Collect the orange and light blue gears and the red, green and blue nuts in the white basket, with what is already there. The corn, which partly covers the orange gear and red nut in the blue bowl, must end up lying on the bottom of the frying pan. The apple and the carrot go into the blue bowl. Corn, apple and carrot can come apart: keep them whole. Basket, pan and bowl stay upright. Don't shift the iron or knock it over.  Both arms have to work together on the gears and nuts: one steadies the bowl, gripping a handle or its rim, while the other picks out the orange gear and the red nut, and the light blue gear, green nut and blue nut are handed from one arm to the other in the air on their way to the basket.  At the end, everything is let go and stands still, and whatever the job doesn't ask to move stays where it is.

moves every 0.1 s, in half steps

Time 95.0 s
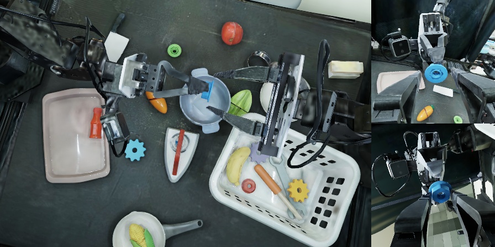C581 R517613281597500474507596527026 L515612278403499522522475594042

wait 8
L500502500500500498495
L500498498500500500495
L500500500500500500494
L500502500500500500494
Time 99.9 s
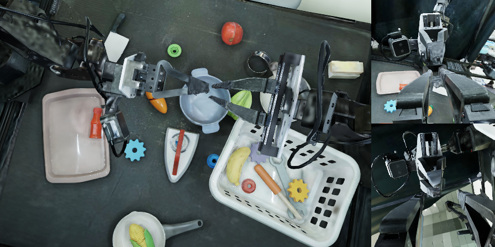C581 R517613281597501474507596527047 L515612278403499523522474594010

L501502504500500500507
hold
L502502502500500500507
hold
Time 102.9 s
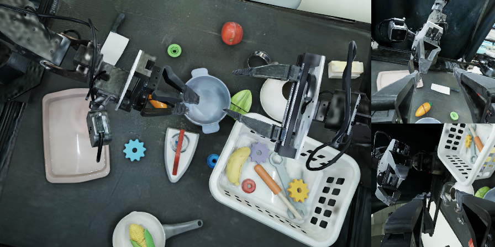C581 R512627276589529466464592484040 L522610278403498523523474594049

R503534485473494535500 L518514488
R502524491484496522500 L512512491
R502522491486496521500 L510514492
R502528489481492527500 L512514491
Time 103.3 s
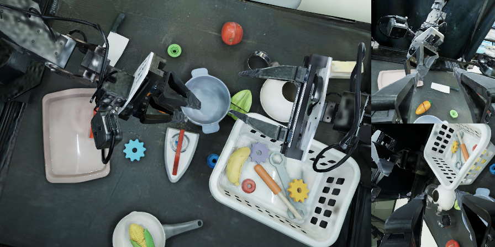C581 R512631274585539464451582471040 L524610277403498524523475594049

R502522491486494521500 L510514492
R502522489486494521500 L510514492
R501526487481490527500 L512514489
R502520489486492521500 L510514490
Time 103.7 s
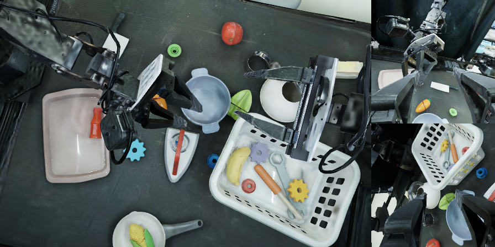C581 R512636273581547465442571461040 L526610277403498524523475594049

R501522487487492523500 L510514490
R500526484484488528500 L512514491
R499520486488490521500 L508516492
R498520484490490521500 L510516492
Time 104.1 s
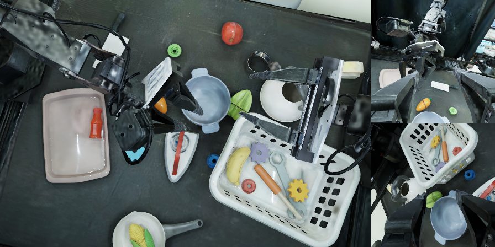C581 R512640272576556466436557450040 L528610276403498524523475594049

R498526482487488525500 L512516491
R499520486490492519500 L508514490
R498520484490490521500 L508516490
R498524480488484527500 L512516491
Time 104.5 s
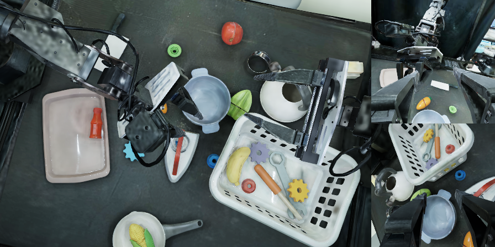C581 R512643271571562468433546442040 L529610276403498524523475594049

R498520484492488520500 L508514492
R498518484494488520500 L510514492
R500522482493484522500 L511516493
R498518484494488518500 L508514492
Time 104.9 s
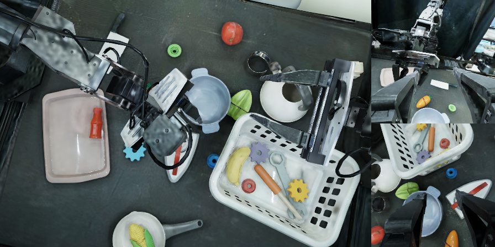C581 R511648269564571471435530430040 L532609276403497524523475594049

R498520484496488517500 L508518490
R498518484494486520500 L508518490
R498518484496486519500 L508516492
R497518484498486517500 L508516492
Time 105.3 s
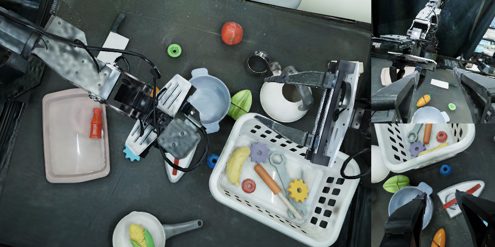C581 R511652267558578475440520423040 L533609275403497524523475594049

R499516486497486515500 L508516492
R499514486497486515500 L507516492
R499510488499488513500 L506516490
R499508486500490510500 L505518493
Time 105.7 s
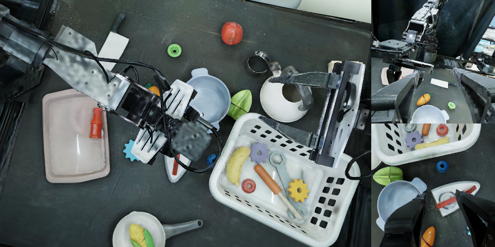C581 R511655266552583479446513416040 L535609275403497524524475594049

R499510488500492510500 L505516493
R499508488500492508500 L505518493
R498508490499492506500 L505518493
R498508490501492506500 L504516491
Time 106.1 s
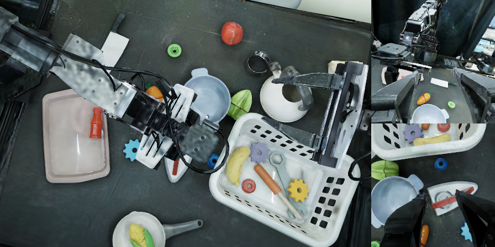C581 R510657265549585482452509413040 L536609275403497524524475594049

R500504490501494506500 L503518493
R498502490 L501518494
R498504490501496504500 L501516494
R500504490501494506500 L503518493
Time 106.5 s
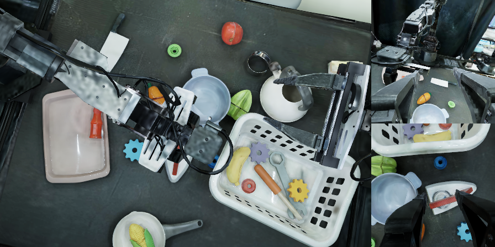C581 R510659265546587484456507410040 L536610274403497523523475594049

R500504490501492506500 L503518493
R498504490501492506500 L503514495
R500504490501492506500 L503510495
R498506490501494506500 L503510495
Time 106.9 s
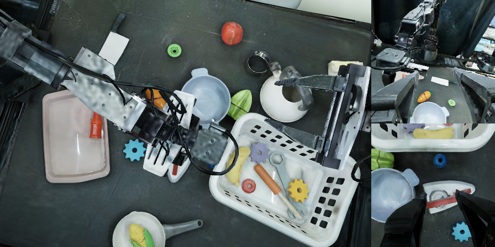C581 R510660264543589487462505408040 L537610274403498523523475594049

R500504490501494504500 L503510495
R500498492 L503510493
R498498492 L501510494
R499494494 L499510496
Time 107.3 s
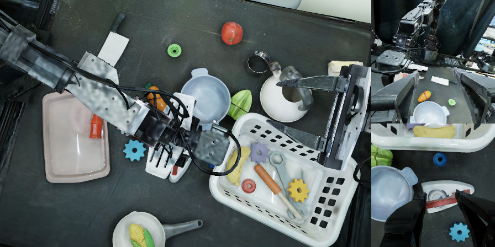C581 R510661263542590489465504406040 L538610274403498523523475594049

R499494494 L499512496
R499496496 L499510496
R499494494 L500508498
R499496496 L500504498
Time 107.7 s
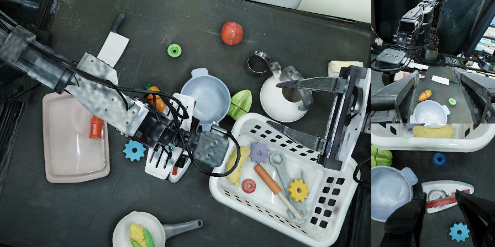C581 R510661263542590489464505407040 L538611273403499523523475594049

R501496496 L498504498
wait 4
R502502500
R503504497498498500500
R505508497
